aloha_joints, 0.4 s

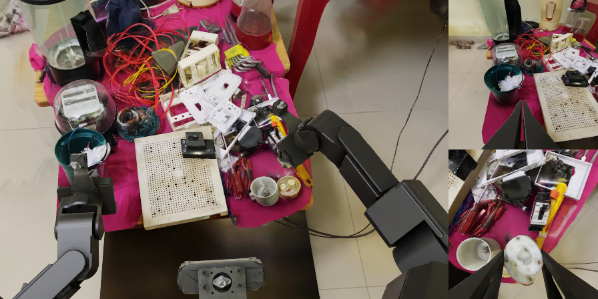R joints -45 29 45 -71 -49 15 68, 561 -181 94, 32 27 -91, 64 -77 0, 49. L joints 18 -40 -40 120 27 48 -45, 454 237 202, 91 0 -41, 0 -100 0, 2. Camera -110 10 1094, 56 -3 -83, -6 -100 0
[0.306, -0.691, -0.694, 2.101, 0.472, 0.843, -0.788, 0.02, -0.794, 0.505, 0.787, -1.233, -0.855, 0.255, 1.186, 0.49]

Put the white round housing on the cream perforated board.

[0.306, -0.691, -0.694, 2.101, 0.472, 0.843, -0.788, 0.02, -0.836, 0.436, 0.803, -1.296, -0.845, 0.187, 1.273, 0.07]
